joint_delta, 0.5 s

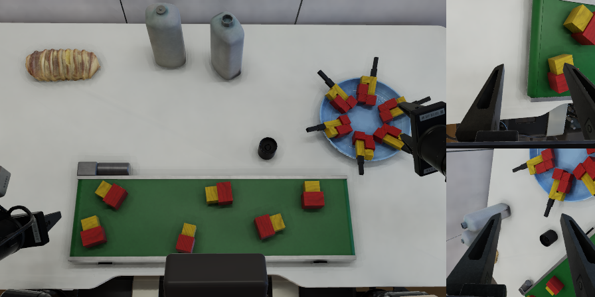R joints 1 80 -68 35 5 75, 294 -309 214, 70 14 -70, -65 -28 -70, 56. L joints -7 59 -46 47 -7 -15, 150 300 122, 48 -18 -86, 8 -97 24, 58. Camera 1 2 865, 35 -2 -94, 0 -100 2

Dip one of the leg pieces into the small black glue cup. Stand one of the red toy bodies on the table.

R504611402556520702499 L456639403593465429499
